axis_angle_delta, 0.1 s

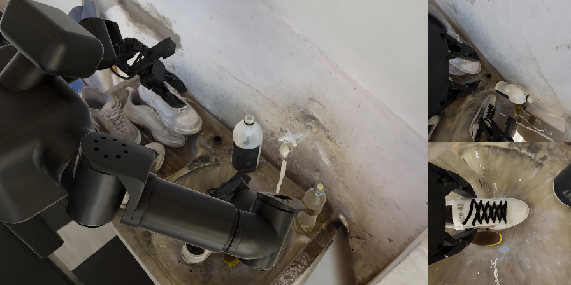R 266 -203 -37, -2 13 -99, 15 -98 -13, 87. L 431 118 190, 44 -43 -79, -71 -71 0, 55. Camera -73 -573 1137, 39 42 -82, 73 -68 0

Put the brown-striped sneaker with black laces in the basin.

right position: 0.0 0.0 0.0; rotation: 0.16 0.08 0.98 0.1; gripper: 10.3
left position: 0.0 0.0 0.0; gripper: 5.5
